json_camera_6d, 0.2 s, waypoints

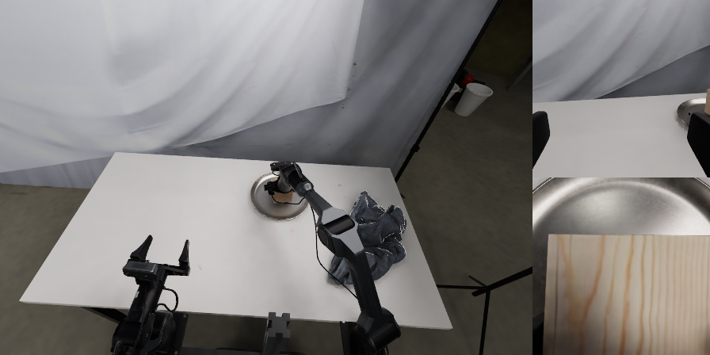R 67 54 1044, -8 31 95, 99 -10 12, 80. L -281 187 699, 10 -76 64, 99 13 1, 100. Camera 894, 3 -65 -76
{"right": {"position": [0.067, 0.054, 1.044], "rotation": [-0.128, -0.947, 0.295, 0.989, -0.098, 0.115], "gripper": 0.080}, "left": {"position": [-0.281, 0.187, 0.699], "rotation": [0.090, -0.634, -0.768, 0.991, 0.131, 0.009], "gripper": 0.100}}

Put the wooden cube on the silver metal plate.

{"right": {"position": [0.066, 0.059, 1.053], "rotation": [-0.126, -0.953, 0.276, 0.988, -0.095, 0.125], "gripper": 0.039}, "left": {"position": [-0.281, 0.187, 0.699], "rotation": [0.090, -0.633, -0.769, 0.991, 0.130, 0.008], "gripper": 0.100}}
